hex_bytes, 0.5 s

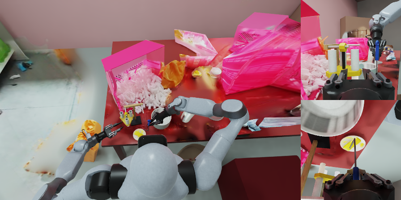R -9 1096 524, -73 64 -24, 33 2 -94, 15. L -208 1091 518, 84 0 54, 54 0 -84, 38. Camera 1256, 0 83 56, 100 0 0

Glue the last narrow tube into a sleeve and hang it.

7A06BD8B666B8476FAFFF8048077FE80080080090B
